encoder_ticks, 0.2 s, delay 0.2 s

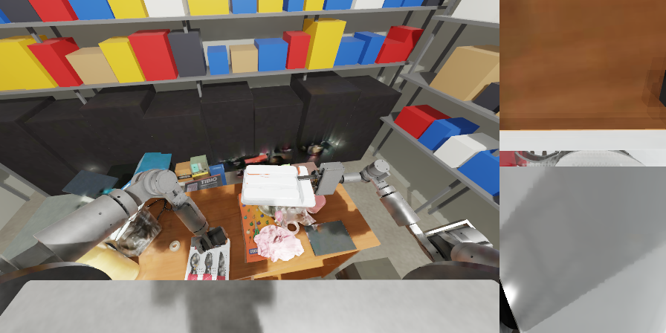R joints 123 -52 -106 -78 -59 -76 -159, 526 -206 416, -9 100 0, -7 0 -100, 37. L joints 16 96 74 -83 136 -48 26, 442 221 27, 48 2 -88, 4 -100 0, 96. Torso joints 510. Base. Camera 58 2 1006, 69 2 -72, 0 -100 -2
3445,1461,846,1162,1374,1187,237,37,2229,3136,2891,1100,3598,1503,2340,96,510,0,0,2048

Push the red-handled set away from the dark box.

3445,1461,846,1162,1374,1187,237,20,2242,3143,2887,1068,3619,1465,2305,96,510,0,0,2048
